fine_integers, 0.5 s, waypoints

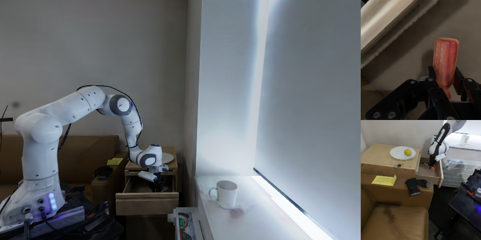R 595 -32 69, -1 0 -100, 0 100 0, 29. Camera -200 -848 732, 79 60 -13, 61 -79 2
59491,-3217,6869,77,-31295,-18,2900

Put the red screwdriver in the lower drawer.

60127,-3548,4732,-187,-31342,-57,0
